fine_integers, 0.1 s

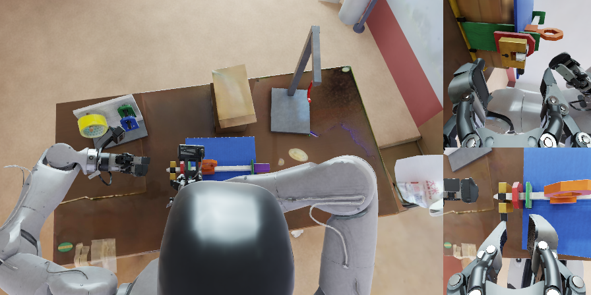R 339 112 250, 55 29 -79, 15 -96 -25, 27. L 389 255 179, 13 -96 -26, 2 -26 97, 67. Camera 74 -3 1224, 35 2 -93, 10 -99 1
33893,11152,24995,-27205,-999,-8473,2695,38914,25540,17930,18295,1101,1073,6688

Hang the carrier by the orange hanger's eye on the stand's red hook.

34893,9636,26240,-27564,-1323,-9559,2836,38561,28683,19150,19064,1227,1090,6838
